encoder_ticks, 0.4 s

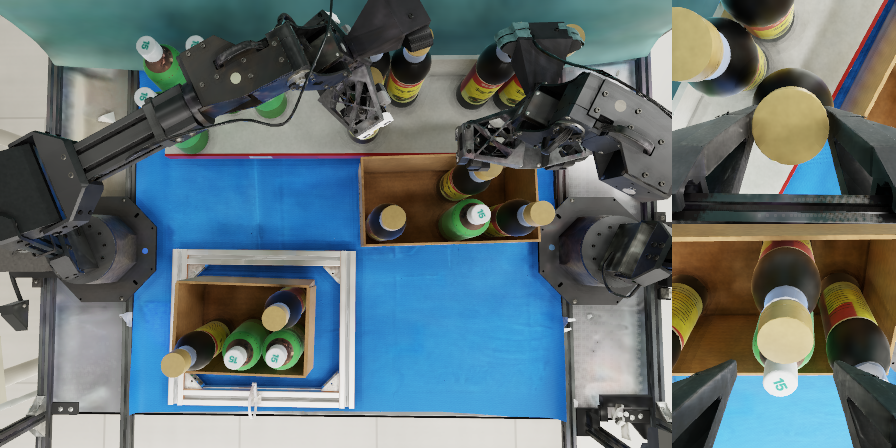R joints -27 -13 10 1 93 61, 129 -211 278, -1 1 -100, 2 -100 -1, 54. L joints 24 19 -28 1 72 -4, 228 -29 287, 21 -40 -89, -88 -47 0, 35. Camera 3 2 870, 6 2 -100, 0 -100 -2
1737,1901,2166,2060,3101,2745,54,2319,2267,1729,2064,2862,2003,35

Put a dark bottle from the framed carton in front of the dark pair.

1744,1896,2188,2061,3085,2744,54,2313,2270,1723,2070,2855,1998,0
